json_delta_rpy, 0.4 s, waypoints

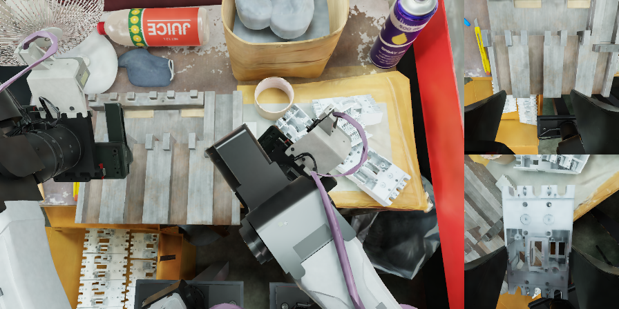R 234 -20 165, 48 -18 -86, -65 -73 -21, 75. L 257 249 237, 47 -1 -88, 0 -100 1, 87. Camera 144 8 706, 23 7 -97, 1 -100 -7

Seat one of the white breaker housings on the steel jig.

{"right": {"position": {"x": -17.4, "y": 58.0, "z": -10.5}, "rotation": {"roll": -8.7, "pitch": -5.5, "yaw": 27.8}, "grip": 0.39}, "left": {"position": {"x": 0.1, "y": -0.1, "z": 0.0}}}
